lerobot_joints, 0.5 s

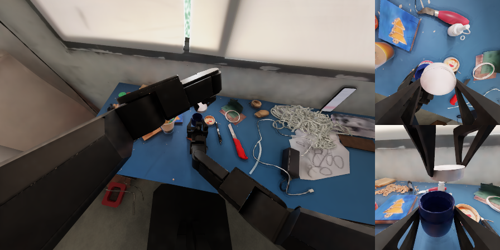R joints -8 0 46 -67 -23 -43 -21, 564 -38 66, 100 -3 -6, -3 -100 1, 60. L joints 57 9 -70 53 75 81 -65, 602 -58 138, 1 -4 -100, 43 -90 4, 62. Torso joints 0. Base. Camera 216 24 614, 51 -2 -86, -1 -100 1
{"right_j1.pos": -8.1, "right_j2.pos": 0.3, "right_j3.pos": 45.8, "right_j4.pos": -66.6, "right_j5.pos": -23.0, "right_j6.pos": -42.9, "right_j7.pos": -21.0, "right_grip.pos": 60, "left_j1.pos": 56.6, "left_j2.pos": 8.9, "left_j3.pos": -69.7, "left_j4.pos": 53.2, "left_j5.pos": 75.0, "left_j6.pos": 81.2, "left_j7.pos": -64.5, "left_grip.pos": 62, "t1.pos": 0.0, "forward.pos": 0.0, "left.pos": 0.0, "turn_left.pos": 0.0}

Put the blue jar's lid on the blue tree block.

{"right_j1.pos": -0.8, "right_j2.pos": 12.7, "right_j3.pos": 59.0, "right_j4.pos": -81.3, "right_j5.pos": -18.6, "right_j6.pos": -30.9, "right_j7.pos": -14.2, "right_grip.pos": 20, "left_j1.pos": 58.0, "left_j2.pos": -1.7, "left_j3.pos": -75.3, "left_j4.pos": 45.9, "left_j5.pos": 76.1, "left_j6.pos": 50.2, "left_j7.pos": -66.8, "left_grip.pos": 21, "t1.pos": 0.0, "forward.pos": 0.0, "left.pos": 0.0, "turn_left.pos": -0.1}
